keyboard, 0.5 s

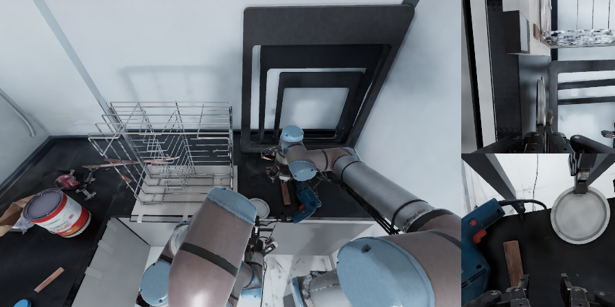R 212 791 499, 0 100 0, -98 0 19, 40. L 107 910 362, 17 18 97, 3 -98 17, 3. Camera 945, -2 76 65, 100 2 0

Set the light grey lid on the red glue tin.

R> d7 r10 x1 L> r1 x3
